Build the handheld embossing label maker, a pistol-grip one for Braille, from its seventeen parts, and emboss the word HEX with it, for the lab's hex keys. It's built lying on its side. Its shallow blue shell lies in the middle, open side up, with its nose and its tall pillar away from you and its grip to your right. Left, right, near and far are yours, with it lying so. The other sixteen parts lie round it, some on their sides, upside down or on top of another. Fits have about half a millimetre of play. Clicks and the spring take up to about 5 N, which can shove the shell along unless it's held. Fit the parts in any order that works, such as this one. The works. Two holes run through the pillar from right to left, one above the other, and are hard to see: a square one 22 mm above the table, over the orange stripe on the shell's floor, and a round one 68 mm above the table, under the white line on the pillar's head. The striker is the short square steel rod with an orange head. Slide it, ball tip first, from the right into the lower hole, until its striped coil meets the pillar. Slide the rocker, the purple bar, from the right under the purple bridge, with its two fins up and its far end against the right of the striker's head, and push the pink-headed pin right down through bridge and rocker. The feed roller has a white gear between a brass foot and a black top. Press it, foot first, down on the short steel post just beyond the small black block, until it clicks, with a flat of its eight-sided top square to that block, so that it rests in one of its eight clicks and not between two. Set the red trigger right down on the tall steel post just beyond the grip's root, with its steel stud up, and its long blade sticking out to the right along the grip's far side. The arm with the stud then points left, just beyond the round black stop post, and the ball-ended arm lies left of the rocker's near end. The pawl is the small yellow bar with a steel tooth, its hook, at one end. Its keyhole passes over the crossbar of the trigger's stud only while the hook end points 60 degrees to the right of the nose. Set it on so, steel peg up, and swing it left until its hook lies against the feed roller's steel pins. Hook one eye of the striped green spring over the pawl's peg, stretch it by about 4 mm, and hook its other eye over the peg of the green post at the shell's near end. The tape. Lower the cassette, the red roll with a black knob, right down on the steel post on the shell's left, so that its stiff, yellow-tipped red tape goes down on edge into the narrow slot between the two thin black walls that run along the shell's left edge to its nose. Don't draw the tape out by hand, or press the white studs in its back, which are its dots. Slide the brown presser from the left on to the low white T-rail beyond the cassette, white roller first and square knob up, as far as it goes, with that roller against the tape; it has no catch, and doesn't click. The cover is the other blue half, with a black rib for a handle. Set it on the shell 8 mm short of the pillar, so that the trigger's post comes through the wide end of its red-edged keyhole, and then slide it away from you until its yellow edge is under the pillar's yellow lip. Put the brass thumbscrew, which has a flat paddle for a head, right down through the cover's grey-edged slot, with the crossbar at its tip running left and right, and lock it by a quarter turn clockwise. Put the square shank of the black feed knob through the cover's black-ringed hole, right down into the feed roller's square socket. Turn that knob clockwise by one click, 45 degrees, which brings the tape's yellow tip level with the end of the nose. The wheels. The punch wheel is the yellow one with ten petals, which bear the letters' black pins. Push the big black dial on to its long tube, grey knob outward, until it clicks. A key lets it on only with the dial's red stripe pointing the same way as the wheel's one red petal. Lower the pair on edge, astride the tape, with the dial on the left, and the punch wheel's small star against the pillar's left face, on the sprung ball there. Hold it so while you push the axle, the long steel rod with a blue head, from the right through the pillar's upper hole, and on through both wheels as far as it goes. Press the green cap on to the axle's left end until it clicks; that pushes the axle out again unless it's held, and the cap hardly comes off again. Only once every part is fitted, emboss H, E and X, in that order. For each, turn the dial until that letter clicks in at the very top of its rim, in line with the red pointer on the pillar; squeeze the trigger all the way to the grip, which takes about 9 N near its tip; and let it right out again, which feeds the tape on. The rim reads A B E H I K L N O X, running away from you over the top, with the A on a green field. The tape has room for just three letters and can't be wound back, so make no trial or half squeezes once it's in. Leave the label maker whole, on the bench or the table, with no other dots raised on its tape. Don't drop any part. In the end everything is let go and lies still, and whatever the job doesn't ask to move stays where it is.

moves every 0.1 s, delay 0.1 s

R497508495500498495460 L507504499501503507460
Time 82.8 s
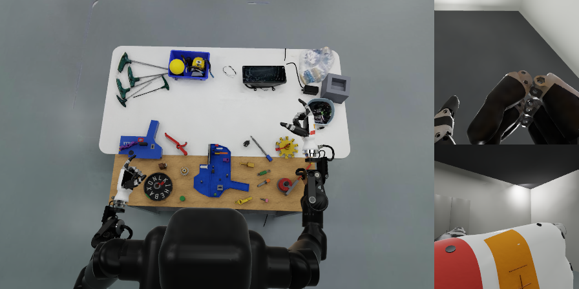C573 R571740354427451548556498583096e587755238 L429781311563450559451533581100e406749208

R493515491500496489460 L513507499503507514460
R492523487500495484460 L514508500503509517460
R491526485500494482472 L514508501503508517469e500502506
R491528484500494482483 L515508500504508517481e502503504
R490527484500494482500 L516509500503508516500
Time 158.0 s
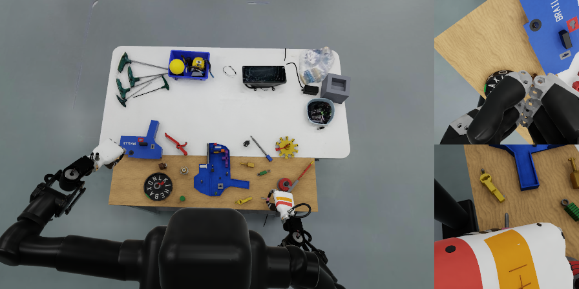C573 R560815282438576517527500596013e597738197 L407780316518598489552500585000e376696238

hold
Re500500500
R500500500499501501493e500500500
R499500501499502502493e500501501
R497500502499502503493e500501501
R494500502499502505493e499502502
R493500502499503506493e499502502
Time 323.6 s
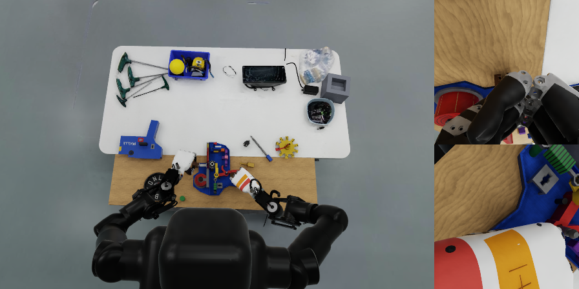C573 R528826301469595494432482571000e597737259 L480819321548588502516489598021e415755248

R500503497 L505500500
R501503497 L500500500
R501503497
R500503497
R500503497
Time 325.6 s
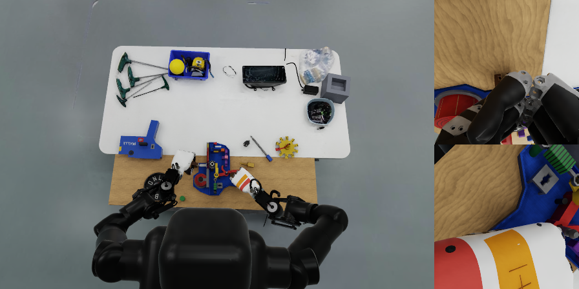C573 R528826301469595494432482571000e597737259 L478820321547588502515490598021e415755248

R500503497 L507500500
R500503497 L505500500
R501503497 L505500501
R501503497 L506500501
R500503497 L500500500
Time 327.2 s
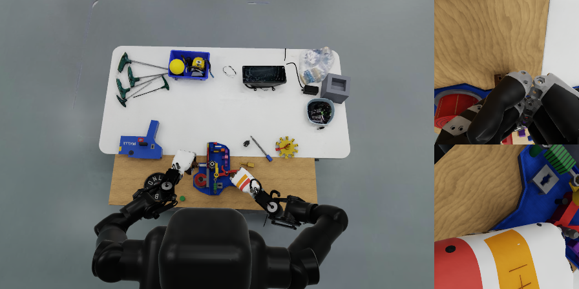C573 R528826301469595494432482571000e597737259 L479820321547588502516489598021e415755249

R500503497
R500503497
R500503496
R500503496
R500503497 L500498500
R500503497 L500497500501498500490
R500503497 L502498501
R500503497 L506500500
R500503497 L508500501
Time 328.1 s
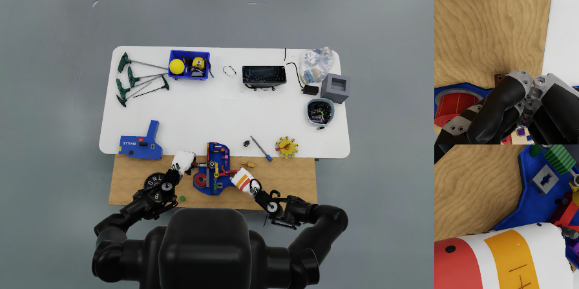C573 R528826301469595494432482571000e597737259 L479819321546589503515489598021e415755248

R500503497 L505500501
R500503496 L504498502
R500503496 L505498502
R500503497 L507498502
R500503497 L508498501
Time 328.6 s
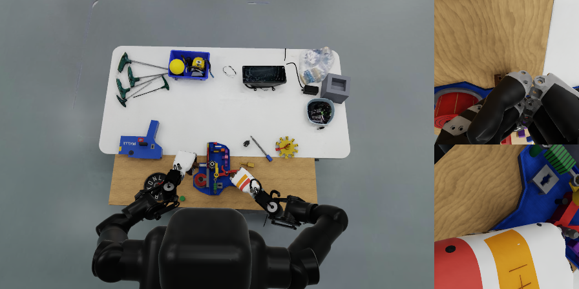C573 R528826301469595494432482571000e597737259 L480820321546589503514489598021e416756248

R500503497 L510497501
R500503497 L500500500500500500490
R500503496
R500503496
R500503497
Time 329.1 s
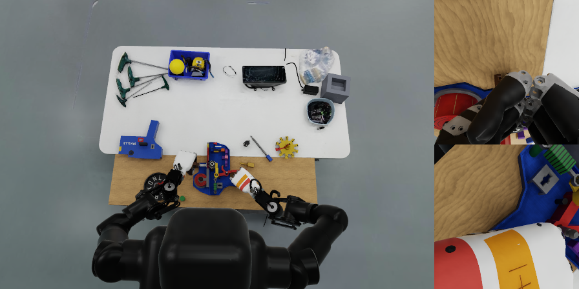C573 R528826301469595494432482571000e597737259 L480820321545589503514490599021e417756248

R500503497
R500503497 L499497501
R500503497 L497495501500501499490
R500503496 L497496501
R500503497 L497499501
R500503497 L498500501
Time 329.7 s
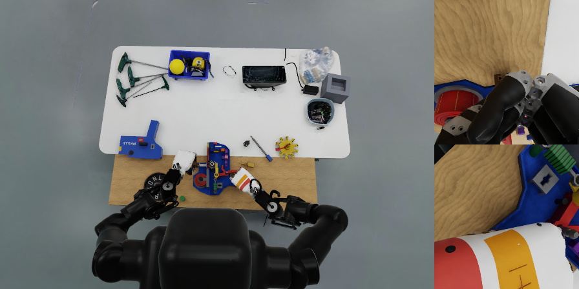C573 R528826301469595495432482571000e597737259 L479819321546589503515489598021e415755248

R500503497
R500503497
R500503497
R500503496
R500503497
R500503497 L499501500500499497490
R500503497 L499502500500499495490
R500503497 L498504499499498495490
R500503497 L498504500499498494490
R500503497 L499504500499499496490
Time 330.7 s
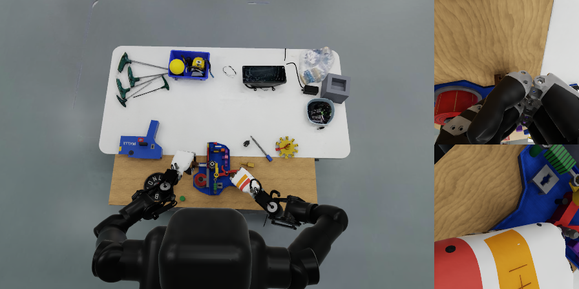C573 R528826301469595494432482571000e597737259 L479819321552585503512489599021e415755247

R500503497 L498504499
R500503497 L499502500
R500503497 L500502500
R500503497 L500502500
R500503497 L501502500
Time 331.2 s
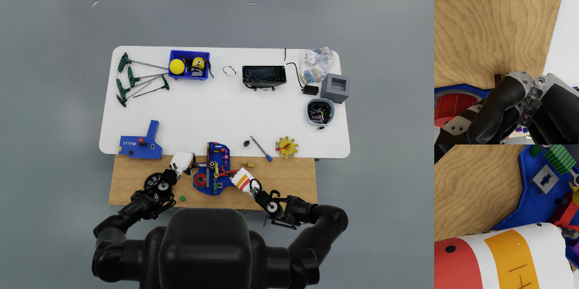C573 R528826301469595494432482571000e597737259 L479820321554584503511490599021e414755247

R500503496 L501502500
R500503497 L500500500
R500503497
R500503497
R500503497
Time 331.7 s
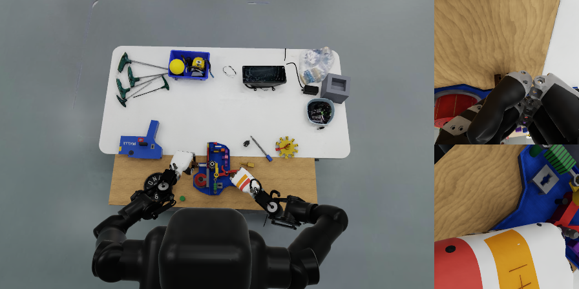C573 R528826301469595494432482571000e597737259 L479820321554584503511489599021e414755247

R500503496
R500503496 L500499500
R500503497 L500498500
R500503497 L500497500500499500490
R500503497 L500497500500498500490
R500503497 L501498499
R500503497
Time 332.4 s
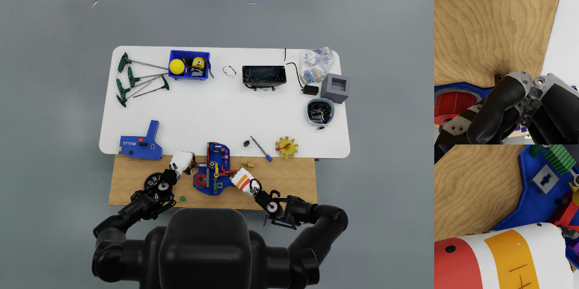C573 R528826301469595495432482571000e597737259 L478819321554584504510490599021e414755247

R500503497
R500503497
R500503497
R500503497
R500503497
R500503497
R500503497 L501500500
R500503497 L503500500
R500503497 L504500500
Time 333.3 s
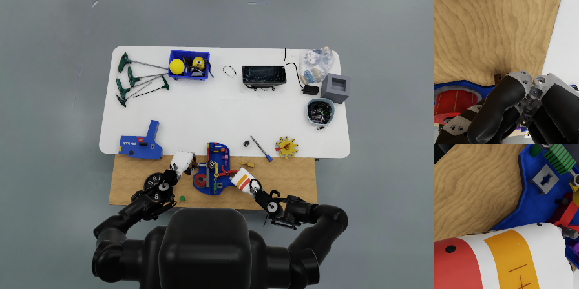C573 R528826301469595495432482571000e597737259 L479819321554584504510490599021e415756246

R500503497 L504501501
R500503497 L504501501
R500503497 L504500501
R500503497 L504500501
R500503497 L503500501
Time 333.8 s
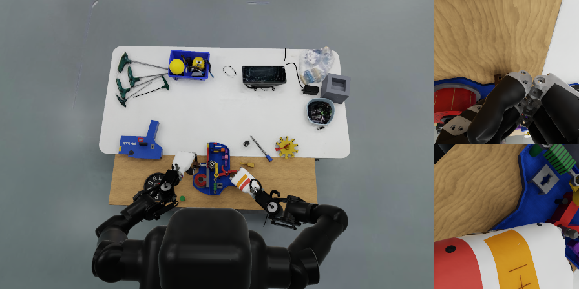C573 R528826301469595495432482571000e597737259 L481819321554584504509490599021e416756247

R500503497 L505500501
R500503497 L506500501
R500503497 L507500500
R500503497 L505500500
R500503497 L505500501
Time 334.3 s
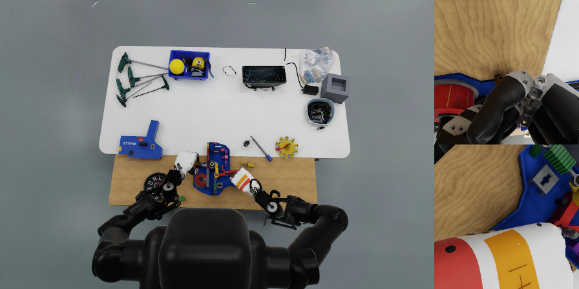C573 R528826301469595495432482571000e597737259 L483819321554584504509490599021e418757247

R500503497 L506500501
R500503497 L507500501
R500503497 L500500500
R500503496 L500500500
R500503496
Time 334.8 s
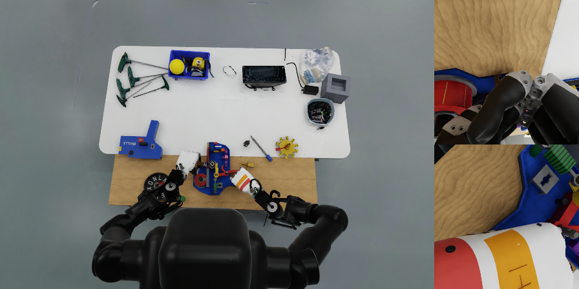C573 R528826301469595495432482571000e597737259 L485819321554584504509490599021e419757248

R501503497
R500503497
R500503496 L503500500
R500503496 L505499500
R500503497 L504499500
R501503497 L504500500
R501503497 L505500500
R500503497 L506499500
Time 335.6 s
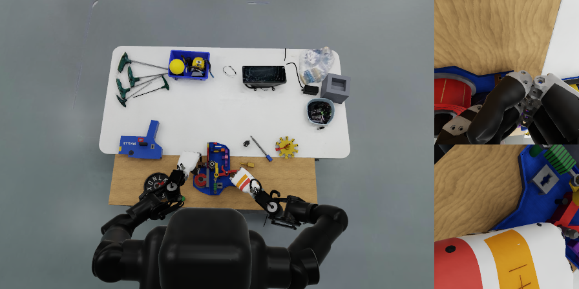C573 R528826301469595495432482571000e597737259 L486819321554584504509490599021e420757248

R500503496 L505499500
R500503496 L504500500
R500503497 L503500500
R501503497 L502499500
R500503497
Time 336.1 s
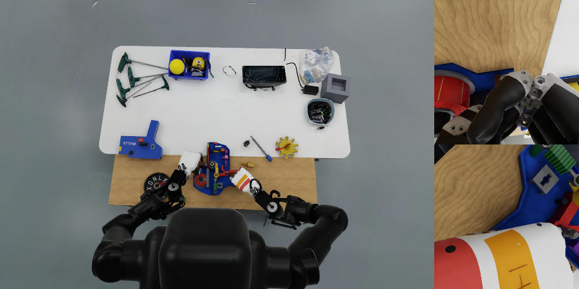C573 R528826301469595495432482571000e597737259 L487819321554584504509490599021e421757248

R500503496
R500503496
R500503497
R500503497
R501503497 L502500500
R500503497 L503500500
R500503496 L503500500
R500503496 L502500500
R500503497
R500503497
R500503496
R501503496
R500503497
R500503497
R500503496 L501500499500499500521
R500503496 L501500499500499500521
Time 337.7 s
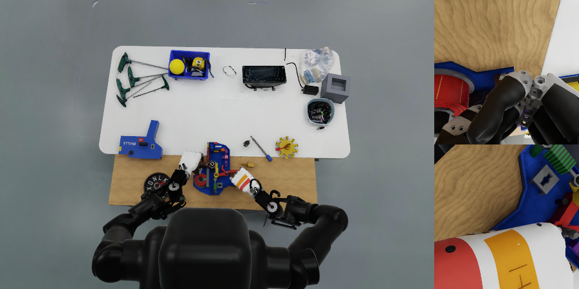C573 R528826301469595495432482571000e597737259 L488819321554584504509490599021e421757248

R500503497 L501500499500500500515
R500503497 L498501500
R500503496 L498501500
R500503496 L498501500
R500503497 L498501500
R500503497 L496492500
R500503496 L494483500
R500503496 L482477505500500502491
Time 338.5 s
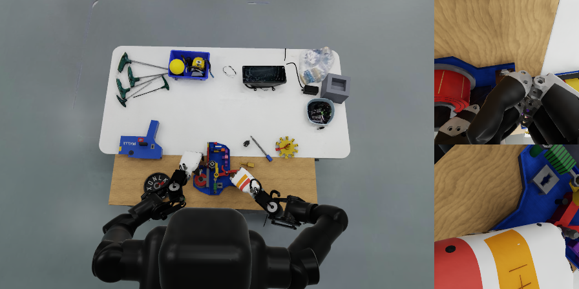C573 R528826301469595495432482571000e597737259 L488817321554584504509490599029e420757248

R500503497 L470477508499499504491
R500503497 L464484513500499505500
R500503496 L465490514500499506500
R500503496 L465493513499499506500e491497497
R500503497 L465492513499499506500e493498495
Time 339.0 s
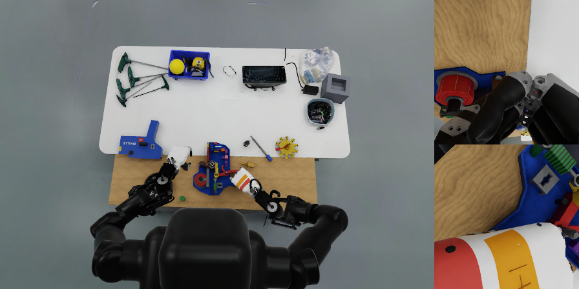C573 R528826301469595495432482571000e597737259 L473809326547588503508492599027e412753249

R500503497 L468498507498499505500
R500503496 L467497509499498505500
R500503496 L465495512499499506500
R500503497 L465493513499499506500
R500503497 L465493514500498506500e492494502
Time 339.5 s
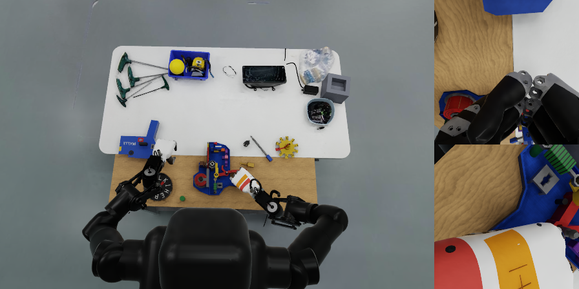C573 R528826301469595495432482571000e597737259 L456807331538592502507495600027e407751249

R500503496 L465494513499499506500e494495502
R500503496 L467496511498499506500
R500503497 L465495512499498506500
R500503497 L465493514500499506500
R500503496 L464494513499499506500
